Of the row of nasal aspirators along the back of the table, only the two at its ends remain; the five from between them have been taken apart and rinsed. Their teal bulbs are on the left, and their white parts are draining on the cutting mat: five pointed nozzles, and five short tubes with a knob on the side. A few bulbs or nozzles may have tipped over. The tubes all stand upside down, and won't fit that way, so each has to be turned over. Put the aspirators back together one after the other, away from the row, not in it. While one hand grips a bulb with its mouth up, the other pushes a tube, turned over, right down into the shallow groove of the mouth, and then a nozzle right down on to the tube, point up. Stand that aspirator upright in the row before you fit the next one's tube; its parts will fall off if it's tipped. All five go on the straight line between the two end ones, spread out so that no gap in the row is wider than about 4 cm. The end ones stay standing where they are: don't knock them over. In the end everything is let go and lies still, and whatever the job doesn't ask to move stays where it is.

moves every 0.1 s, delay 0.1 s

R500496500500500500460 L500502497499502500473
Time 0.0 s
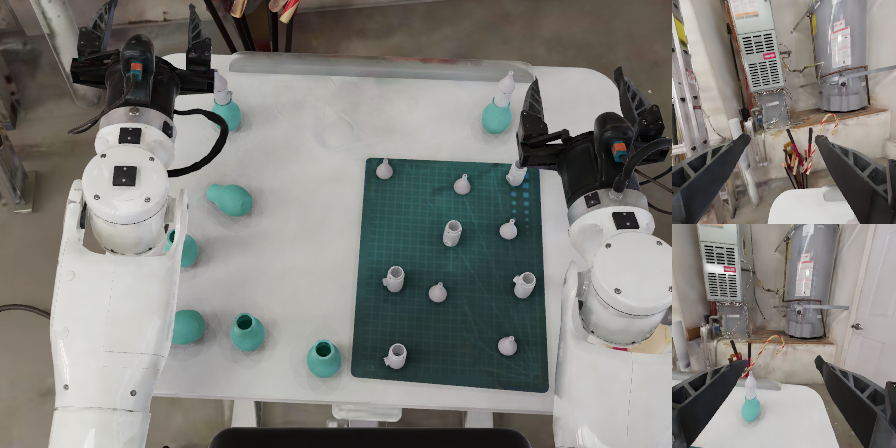C561 R561672394499505600600497502084e548681250 L444667415498502600599517501085e442676271

R500492500500500500460 L501504493497504500473
R496487494499498500472 L500509484494508499486
R493485488498496500491 L500511477492511499500
R485492474496491500500 L498515470490514500500
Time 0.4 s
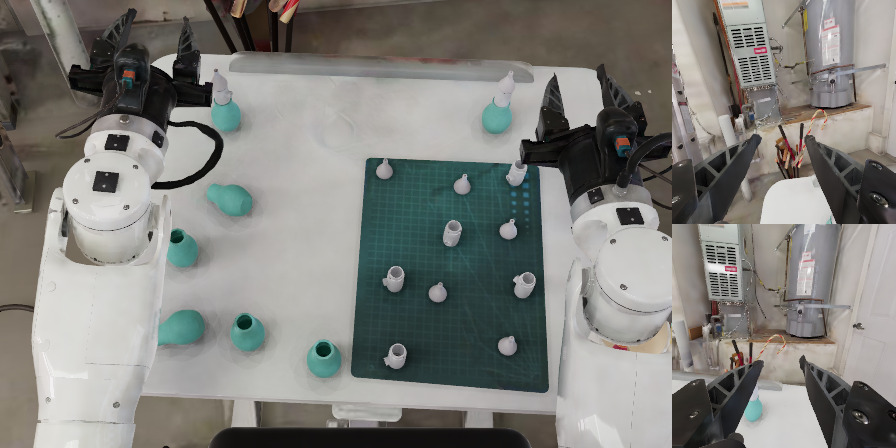C561 R559669392496507600600497504043e549681248 L446670409510510599598515488059e436676267

R478501463493487499500 L500517466488516500500
R475513454491485498500 L498518465488516501500
R471519449490483498500 L499517465488516502500
R471524447489483497500 L498518465488516503500
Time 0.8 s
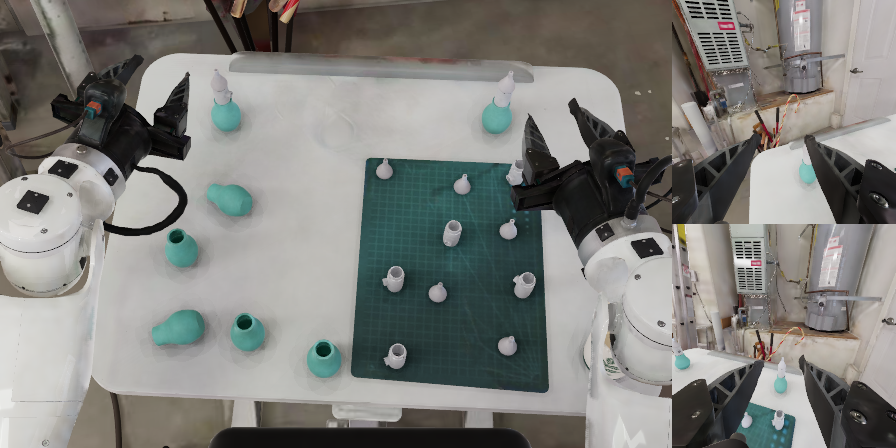C561 R548672375474519595596499527043e555680236 L447678395534527590592511462059e424674260

R471525447490483496500 L500517465488516503500
R471527448490483496500 L499519465488516505500
R471528448489483495500 L499518466488516505500
R471529449490482494500 L499518466488516506500
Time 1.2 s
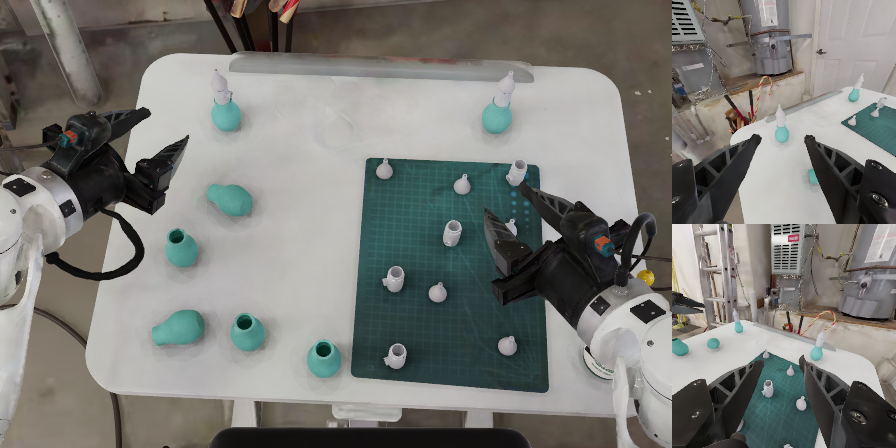C561 R535682354453534582587499550043e564675223 L448685380553544573579507439059e411668256

R471530449490482494500 L500519466489516507500
R473531452491483494500 L500519466490515507500
R473530454492484493500 L500519468490515507500
R479524465494488494500 L500515476492511506500
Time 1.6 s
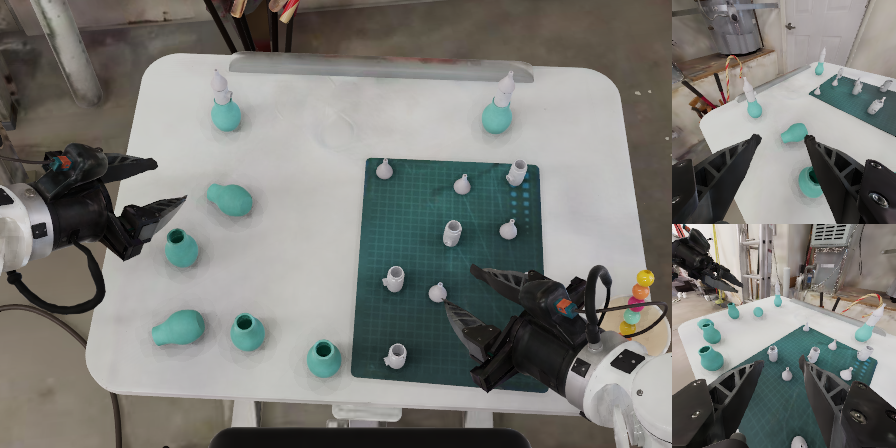C561 R523695335439548563572500570043e572669215 L448692366562559551562503421059e401661255

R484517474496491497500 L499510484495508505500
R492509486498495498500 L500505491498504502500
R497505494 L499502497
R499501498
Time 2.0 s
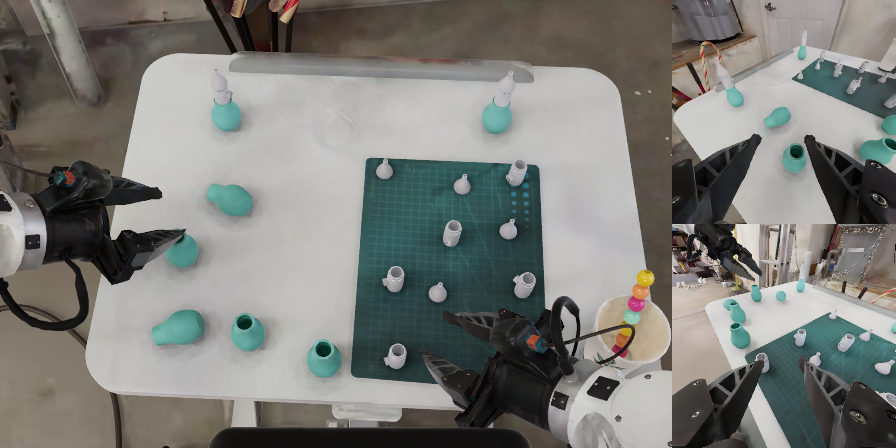C561 R519699329436552556566500575043e576667213 L448695362563563545556502417059e398658255

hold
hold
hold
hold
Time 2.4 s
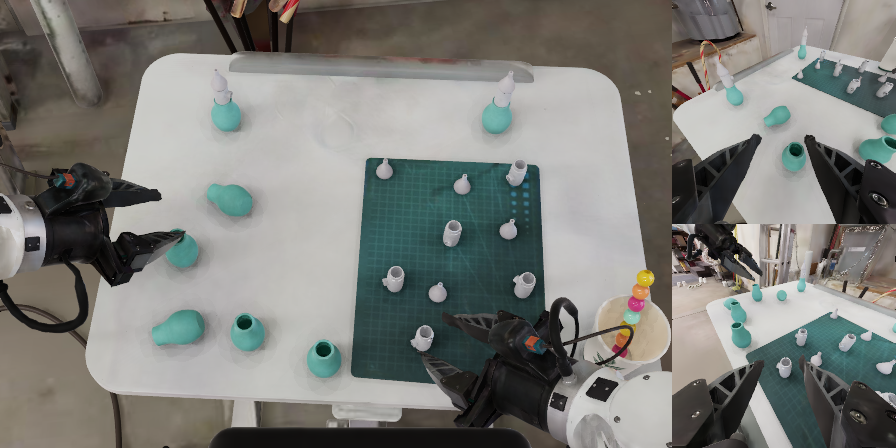C561 R519699329436552556566500575043e576667213 L448695362563563545556502417059e398658255

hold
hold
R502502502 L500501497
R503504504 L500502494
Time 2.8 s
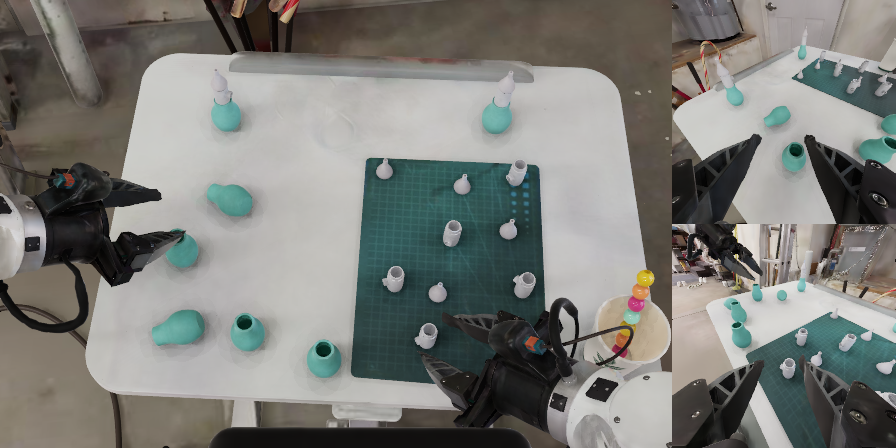C561 R519699329436553556566500575043e576667214 L448694361563563545556503417059e398658254

R503511507 L501509492
R501516509 L503515491499501501500
R497520509 L506522494
R494521509 L508526499
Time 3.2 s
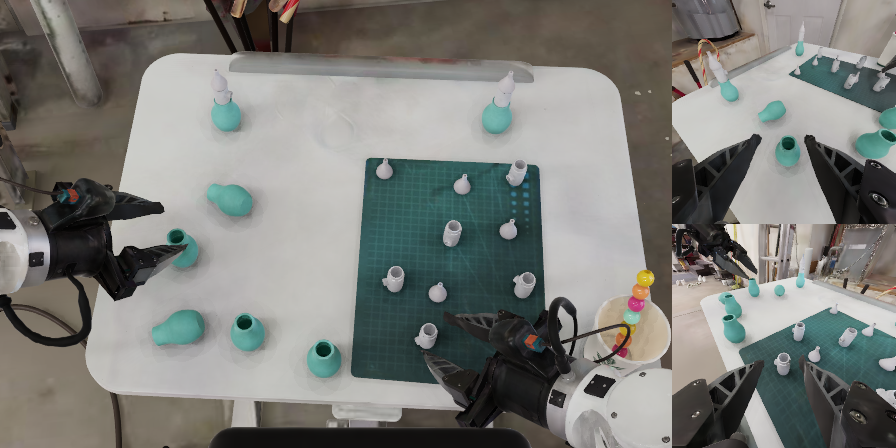C561 R520705332436553556566500575043e575668216 L449699359563564544556503417059e399659252

R493517507 L507525502
R494513506 L506521504
R496507504 L504515504
R498504503 L503511503
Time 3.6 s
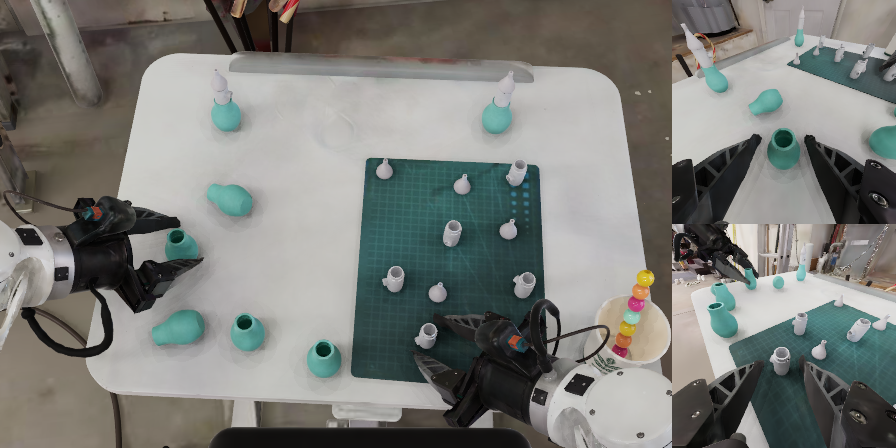C561 R518711333436553556566500575043e574670218 L452708360563564544555502417059e401661253

R499501502 L501505502
L501503501
hold
hold
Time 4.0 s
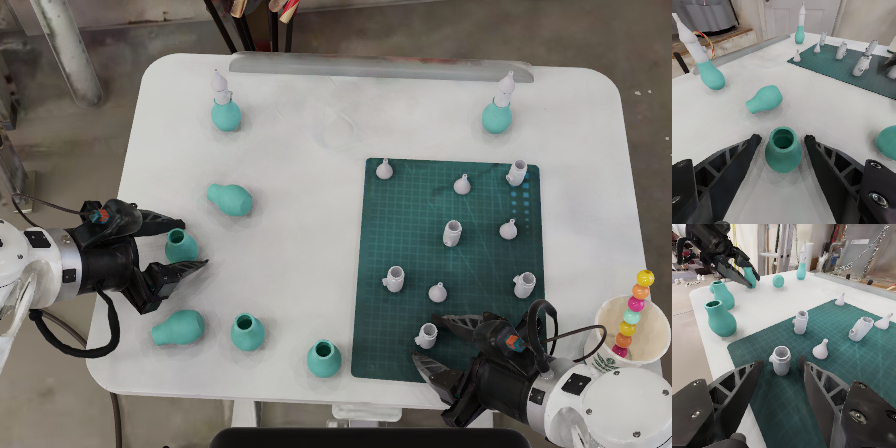C561 R517711334436553556566500575043e574670219 L452709360563564544556502417059e402662254

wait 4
R500500500500499500460 L500500500500500500460
R500500500500499500460 L500500500500500500460
R500500500499500500472 L500500500500500500460
R500500500499500500479 L500500500500500500463
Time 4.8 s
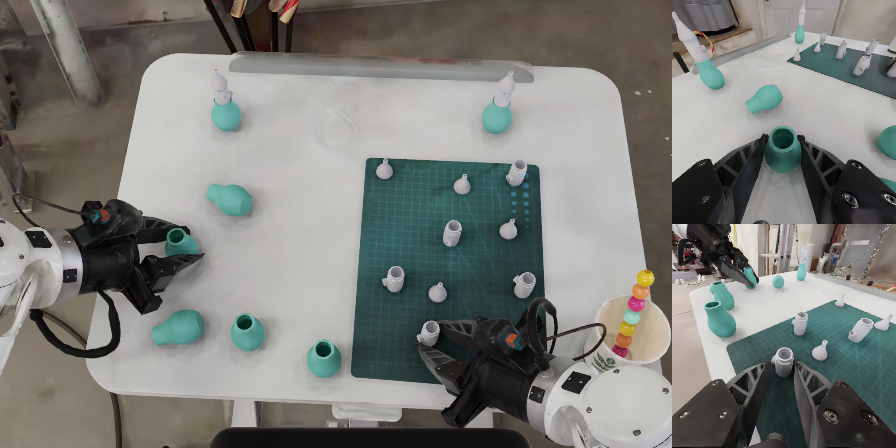C561 R517711334436553556566500575022e574670219 L452709360563564544556502417037e402662254

R500500499500500500479 L500500500500500500463
R500500499500500501479 L500500500500500500463
hold
hold
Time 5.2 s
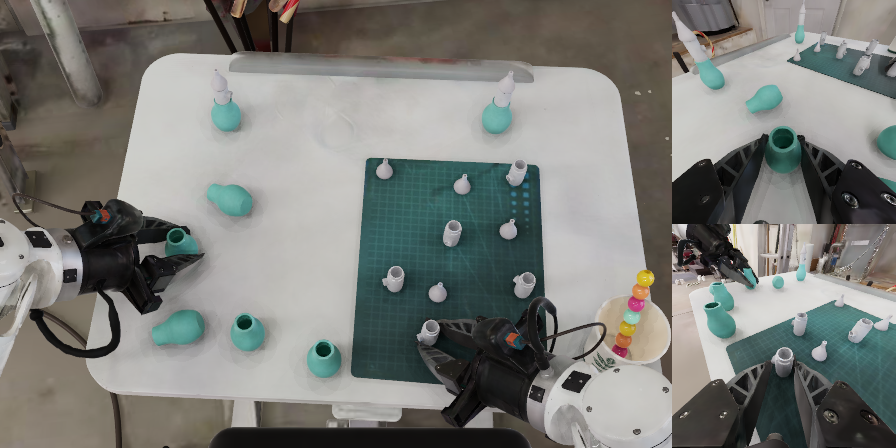C561 R517711334436552556566500575022e574670219 L452709360563564544556502417037e402662254

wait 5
R500497500 L500496500
R500493500500499499490 L500492500
R497482501506495498490 L502483499501498500490
R495474503512492496490 L503476498501496500490
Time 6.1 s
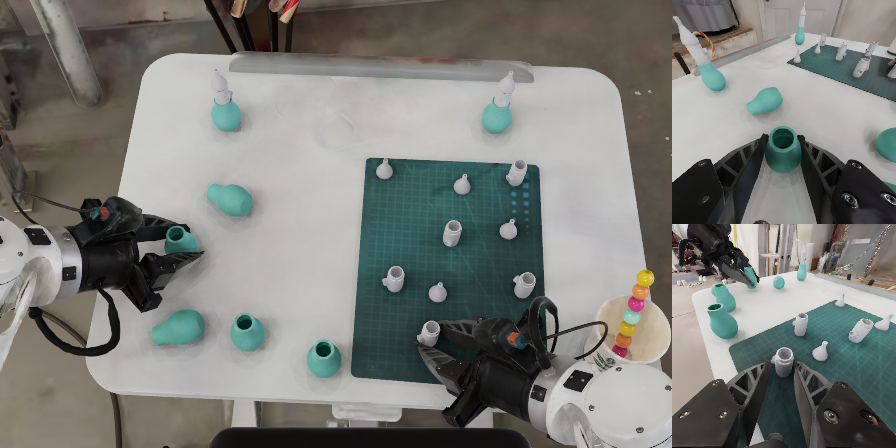C561 R517708334434551555563498577022e576670220 L452706360562564545557502418037e402662253

R492469505520486493490 L508471497500492500490
R488465506527481491490 L511469496500489500490
R487465507532480489490 L518468494501490499490
R485465507535480489490 L520469493501490499490
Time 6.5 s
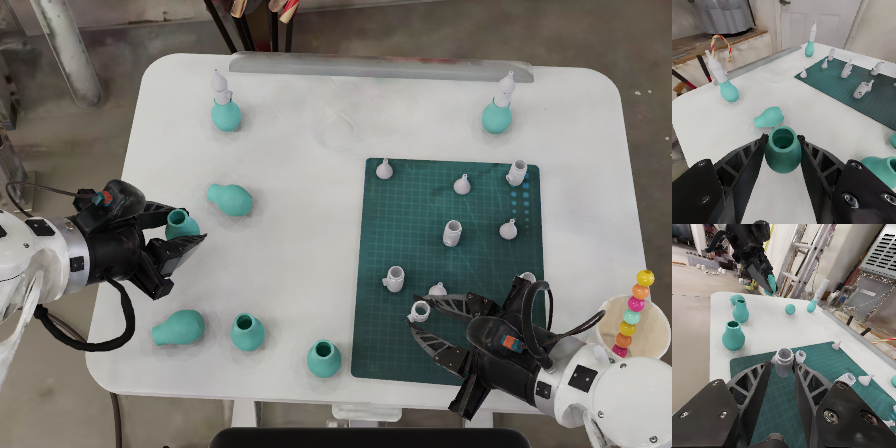C561 R512694336427540555541461582022e582668223 L456695359555564553568502427037e403663249

R484466508536481489490 L521468493501495499490
R485467508536483489490 L521467493
R485466508537485490490 L520466495501506500490
R485465508538486491490 L521466495502511500490
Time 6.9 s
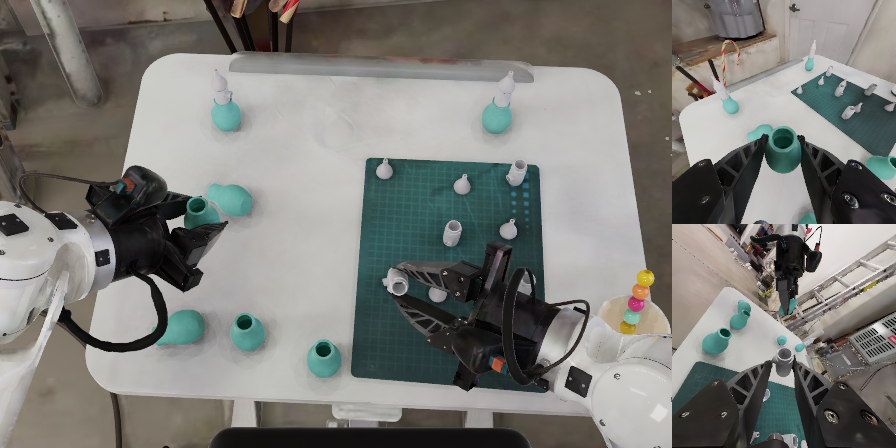C561 R506680339418523552512417555022e587668230 L465682356555564554569501428037e404664251

R485466508539488491490 L519468496501516501490
R485466509539489492490 L519469494500520501490e472472534
R484464508539491493490 L514471497501522502490e472467536
R485463509541493494490 L512475497501524502490
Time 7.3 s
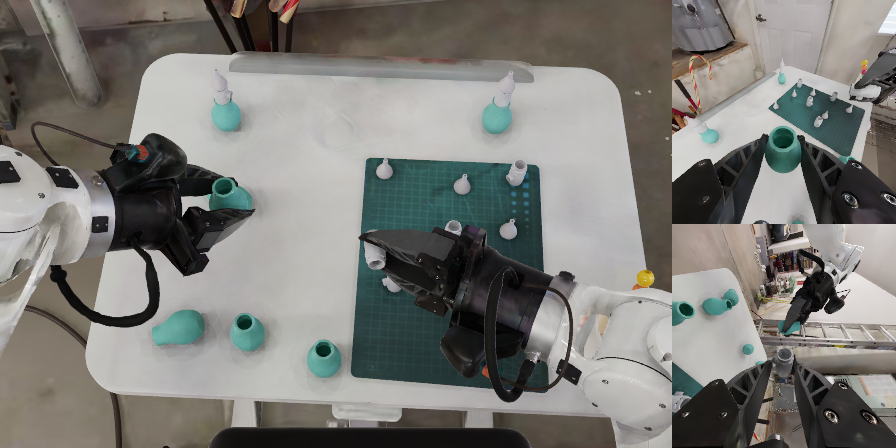C561 R500666342412507547493400500022e585671237 L473670352567564537546502411037e398656262

R484463508541495495490 L510478498500523501490
R485464509540497495490e508498528 L509480499500522501490
R484464507541498496490e514494530 L509481499500522501490
R484467505542499495490 L508482500501522501490
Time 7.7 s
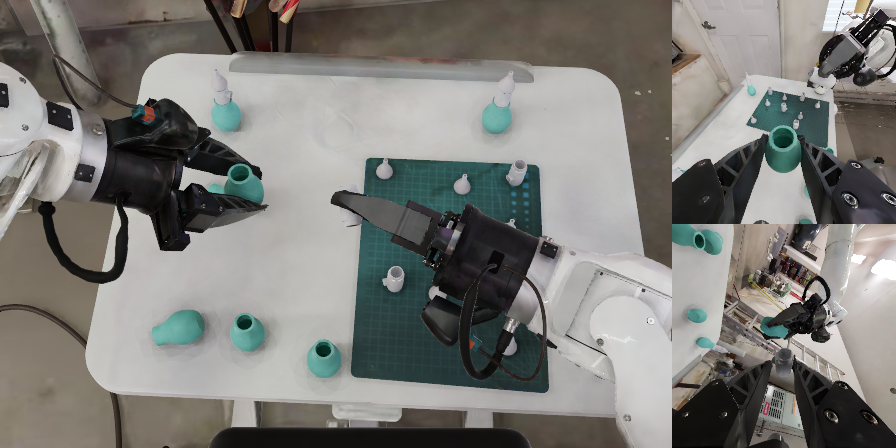C561 R494651345409488541485419443022e583673246 L477663350576565511513502401037e394646277

R483466506542501496490 L509483500501519501490e502477533
R484465507542503497490 L511484500500516501490e502476529
R484465506540504498490 L511487500500510501490
R484467506538505499490 L514487500500505500490
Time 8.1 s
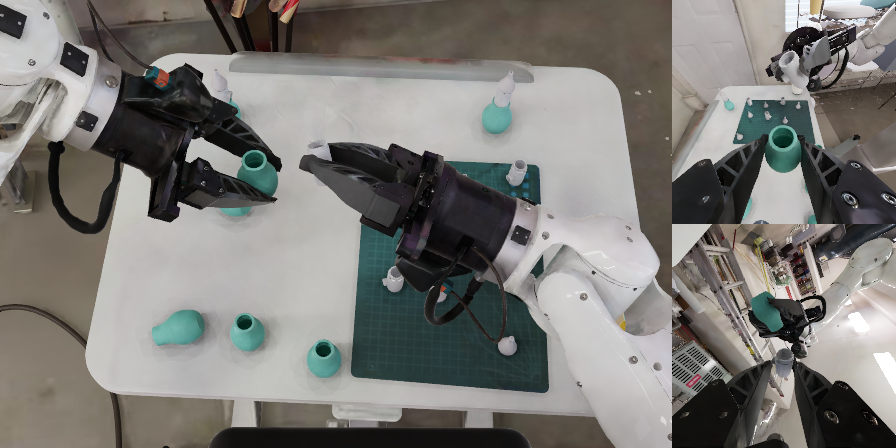C561 R488637348410471532477468408022e583673257 L482657350576565494491502400037e396639288

R485475505531505500490 L513491498
R486483504523504500490 L511493499e496486506
R489494503513502500490 L506496499e492483502
R492501502505501500490 L500499499
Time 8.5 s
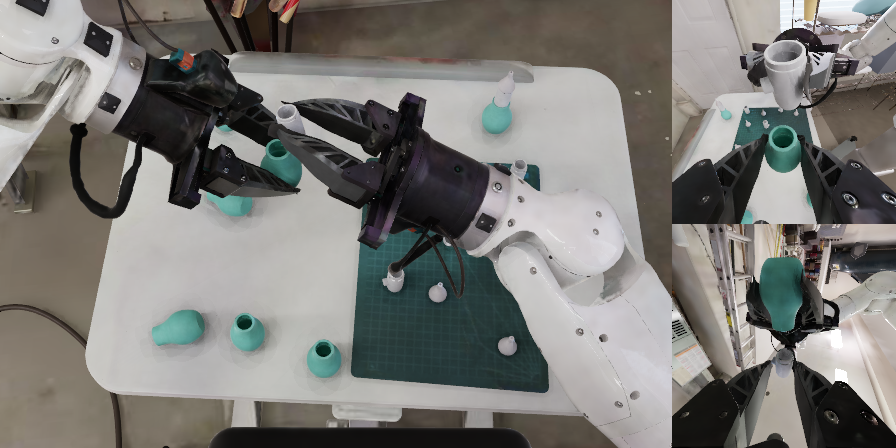C561 R482630351412461526471502404022e578674264 L486654349576565492489502401037e397636292

R495504501
R497502500
R498501500 Le495490499
R498501500 Le494488499
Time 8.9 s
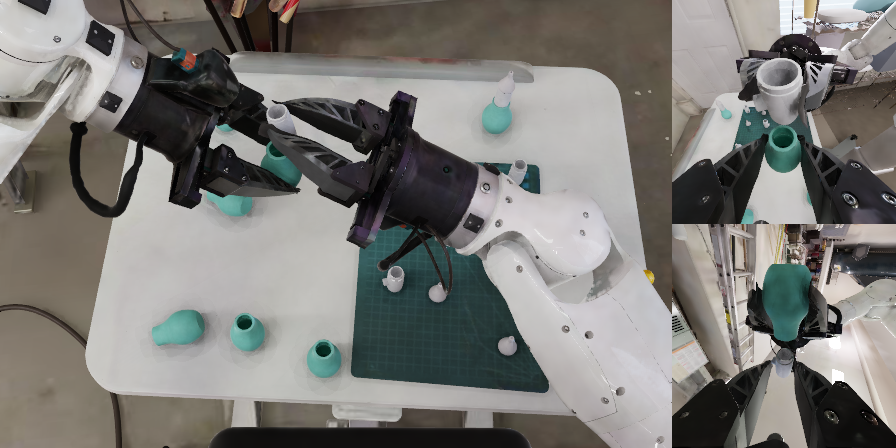C561 R481631351412461526471502404022e577674265 L487654349576564492488502401037e396634292

hold
hold
hold
hold
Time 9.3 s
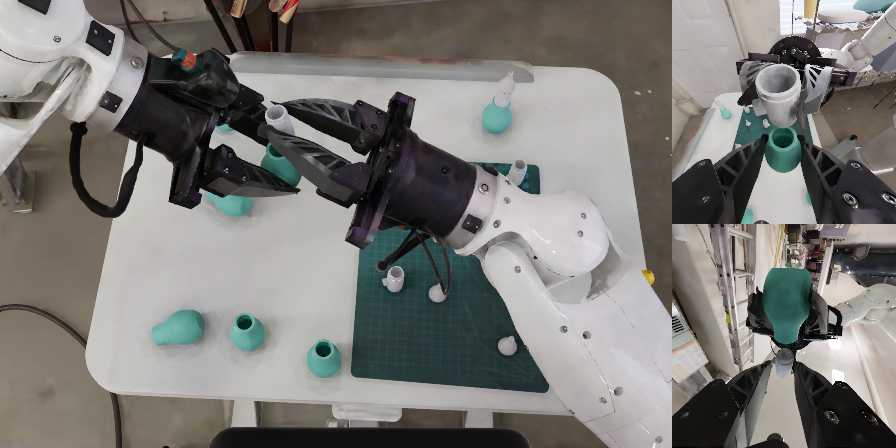C561 R481632351412461526471502404022e577674265 L486654349576565492488502401037e394632292

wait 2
R500504499
R500509499
R498510500
R496508501
R496505500
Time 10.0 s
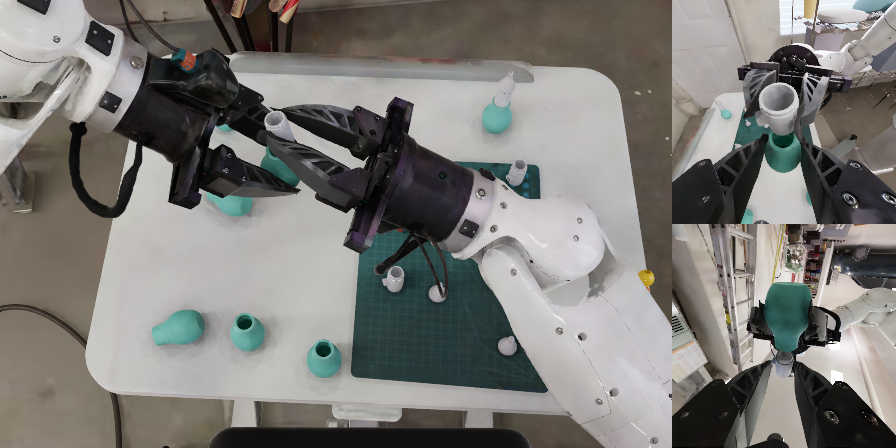C561 R480634351412461526471503404022e576674265 L486654349576565492488502401037e394632292

R497504500
R497503500
R497503500
R498502500
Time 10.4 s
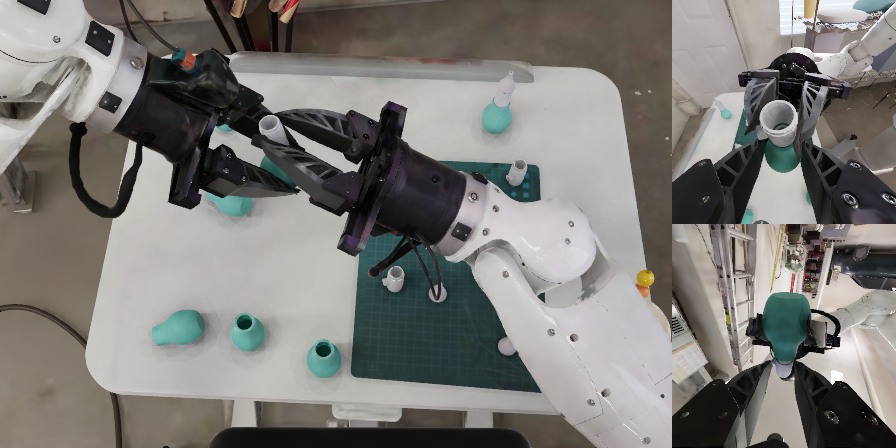C561 R479636351412461526471503404022e575675265 L486654349576565492488502401037e394632292

R499502501
R500503500501500503490
R501503499502500506490
R503504499501499508490
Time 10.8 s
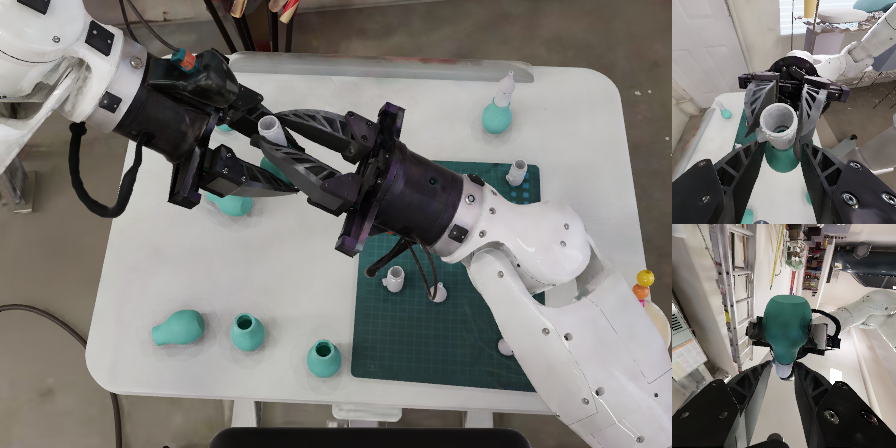C561 R479636351413457525470504405022e573675265 L486654349576565493489502401037e394632292

R503504499501499509490
R503504500501500508490
R502504500500500506490
R501503500500500503490
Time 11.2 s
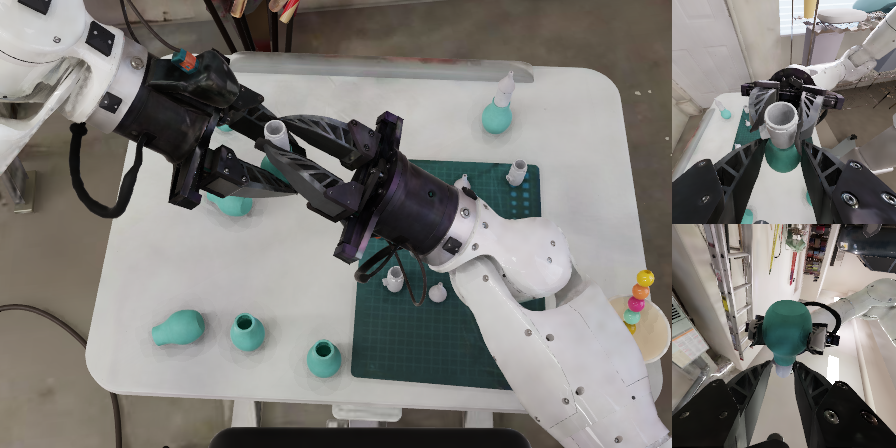C561 R481636351419447523471503404022e570677264 L486654349576565492488502401037e394632292

R501503500
R500503500
R500503500
R500503500
R500503500
R500503500
R500502500
R500502500499500500517
R500502500499500500517
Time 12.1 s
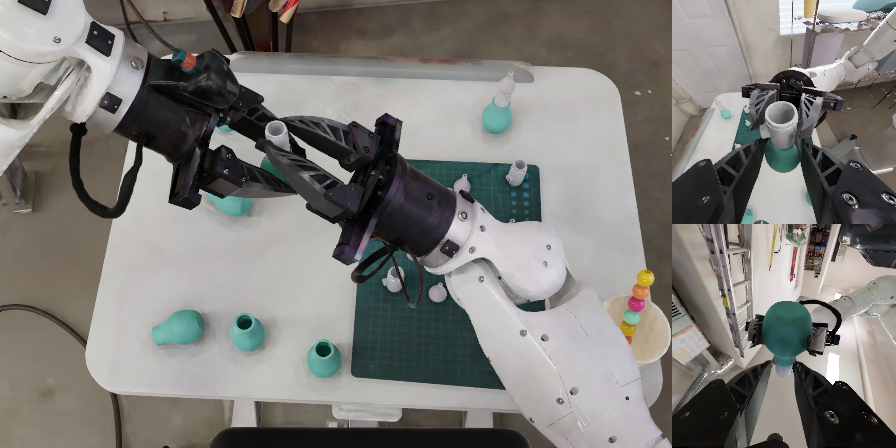C561 R481636351419446523471503404024e569677264 L486654349576565492488502401037e394632292

R500502500499500500513
hold
hold
hold
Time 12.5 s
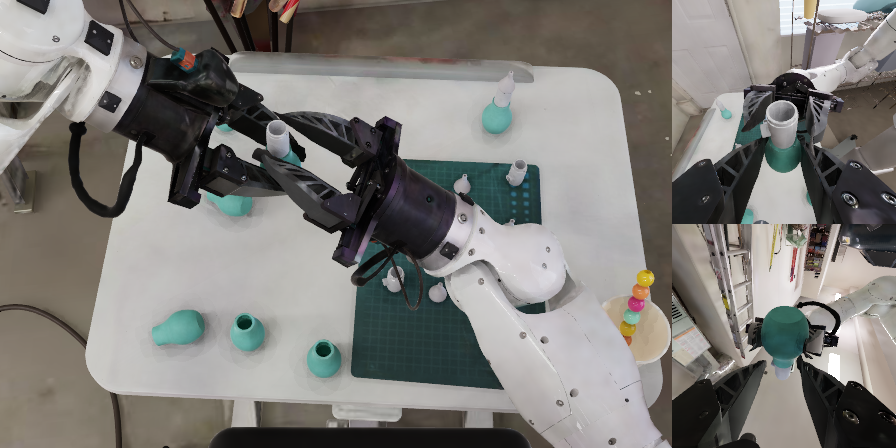C561 R481637351419446523471502404037e569677264 L486654349576565493489502401037e394632292

hold
R503499500
R505498499
R511498498499499500500 L500501500
R517498497497499500500 L501502501
R520505500489497498500 L502507503e498494501
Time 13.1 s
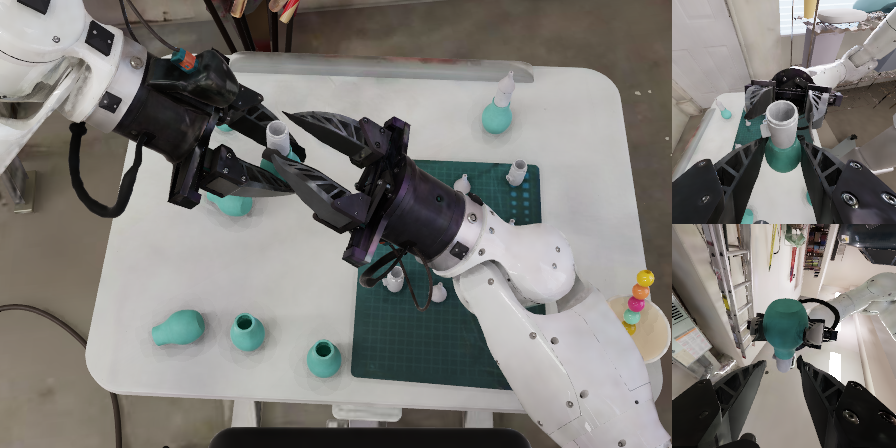C561 R485636350419446524472500404037e572676262 L486654349576565492488502401037e394631292

R519510503481494498500 L502511505e499494502
R516518509471492498500 L500516508
R512524513464490498500 L502519509
R510526514461492499500 L504521508
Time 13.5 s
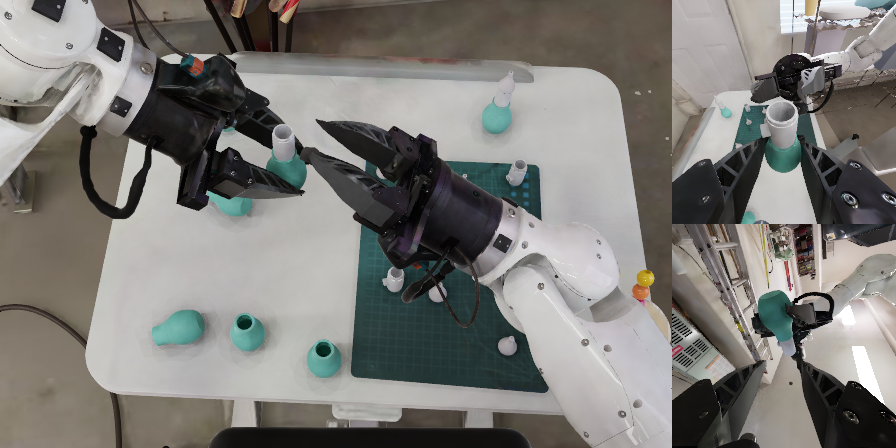C561 R491644354415460534484459410037e578675258 L488659352576565493488503401037e395631293

R510526515461494500500 L504521508
R510526513461495501500 L503521509
R510525515460497502500e503499496 L503521509
R510524515460500504500e497502495 L504521508
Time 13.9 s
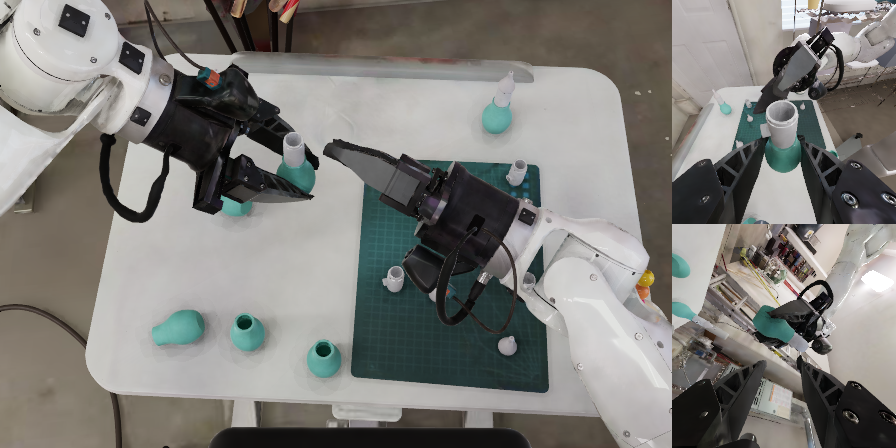C561 R495656360413482545492414450037e580674256 L489667355576565492488502401037e398634295

R510525515461502504500 L504521508
R509524515461504505500 L504521508e505502505
R510523515461506506500 L503522509e506502505
R510523515462509507500 L503521509
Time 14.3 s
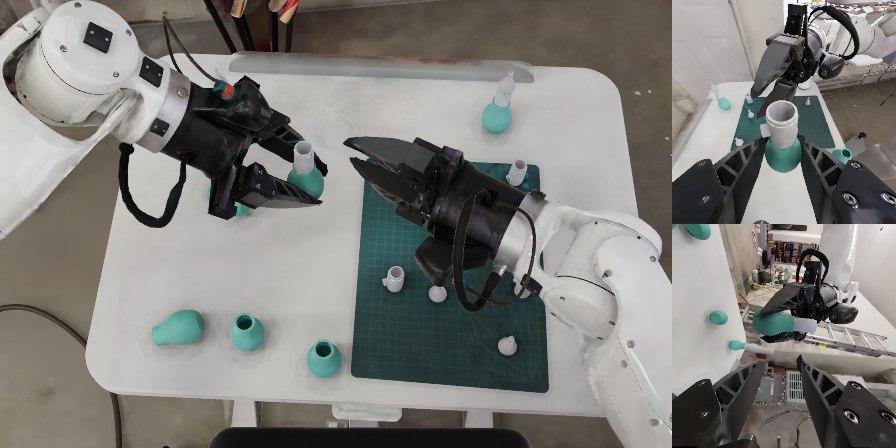C561 R499668366416506554499400510037e578675255 L491676359576565492488502401037e401636297

R509523516462511507500 L504520509
R508522516463512509500 L504521508
R508521516465514509500 L503521508
R509523517465517509500 L503521508
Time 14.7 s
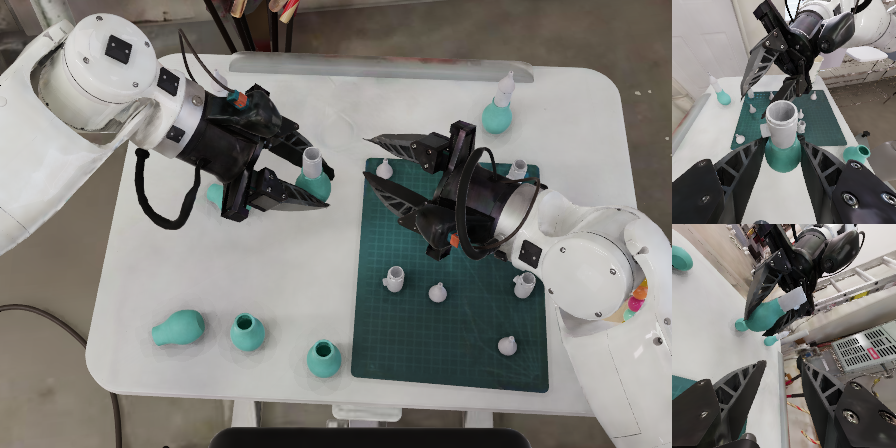C561 R503680373425529559518422560037e573677258 L493683362576565492488502401037e405638299

R509522517466519510500 L504521509
R509522517467521510500 L504522509
R508522517468523510500 L503521508
R507521517470524511500 L503521508
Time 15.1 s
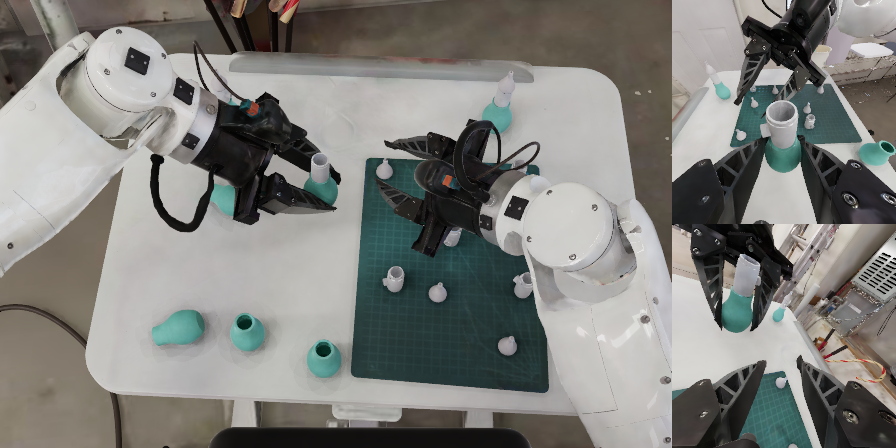C561 R508691379438549561550465579037e564678263 L494691366576565492488502401037e409641301

R508521517472525510500e474500516 L503521508
R507517514479521508500e478499514 L503517506
R504511512485516506500 L502513505
R502507507491509503500 L501508503
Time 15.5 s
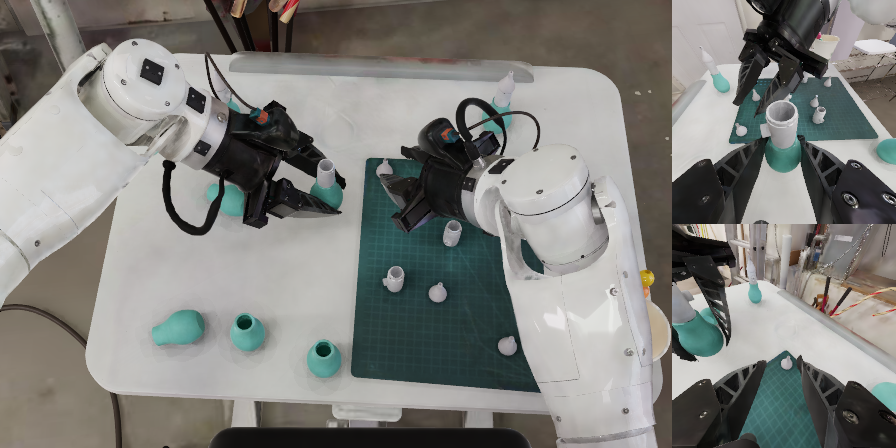C561 R511700383450563559575498566037e556679268 L495698369576565492488502401037e413642303

R501501505497504501500 L500504501
R502500503
R501499502e493500500
R501499502e494500500
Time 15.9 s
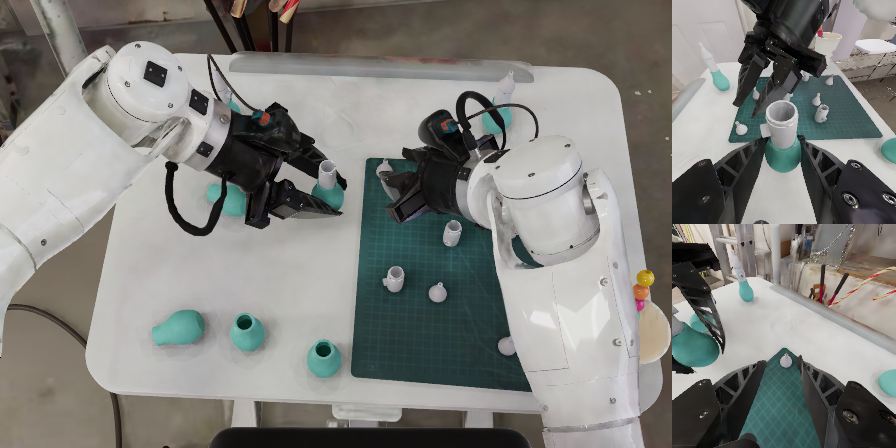C561 R511701384451564559577500563037e553678269 L495698369576565492488502401037e414643303

hold
hold
hold
R500503503
R500506504
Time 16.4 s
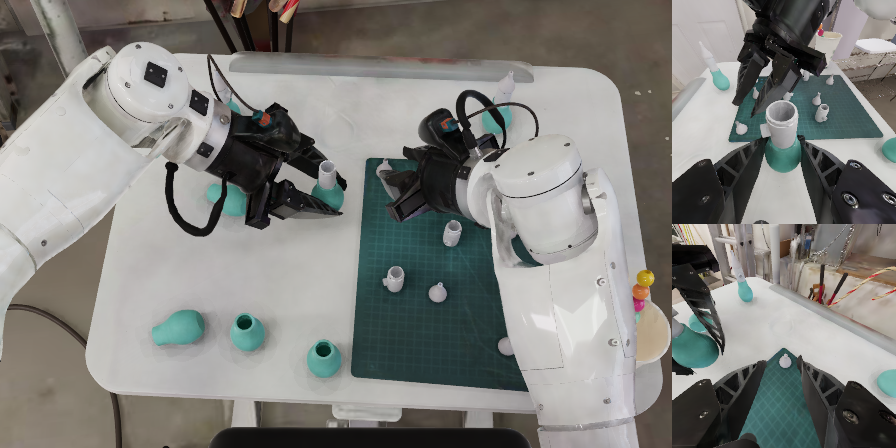C561 R511701385451564559578501563037e552678269 L495699369576565492488502401037e414643303

R498512507
R496516510
R495518509
R495517508
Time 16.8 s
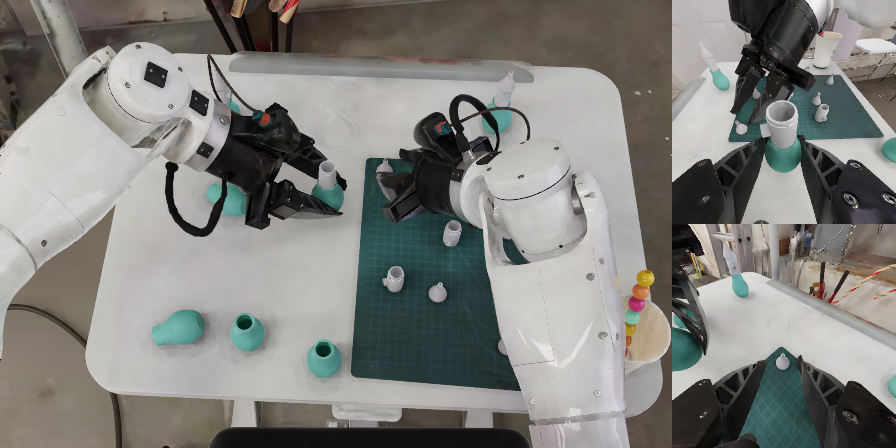C561 R510707388451564560578500563037e549678270 L495699369576565492488502401037e414643303

R496513506e489499503
R497508504e490499502
R499503502
R500501501
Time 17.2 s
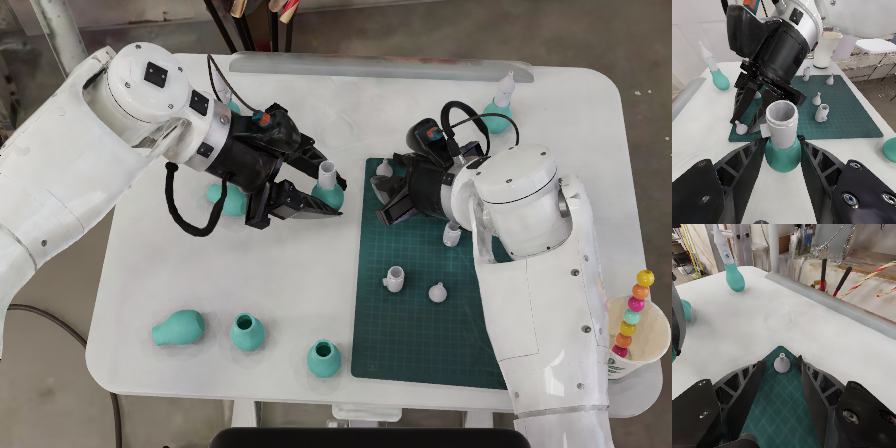C561 R509711389451564559578501563037e547678271 L495699369576565492488502401037e414643303

hold
hold
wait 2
R501500501500500500463
R500500501500500500463
